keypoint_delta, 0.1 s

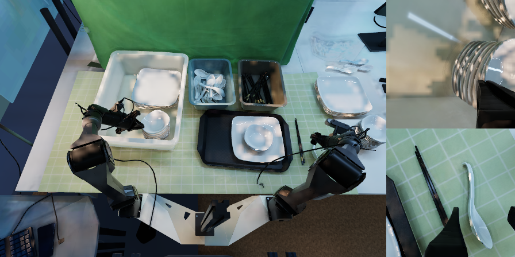R 573 851 381, 18 91 37, 89 1 -45, 69. L -233 825 458, 56 79 24, 72 -61 33, 4. Camera 925, 0 88 47, 100 0 0

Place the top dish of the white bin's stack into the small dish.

R500500500496500502504500498 L501499500496502498502497501
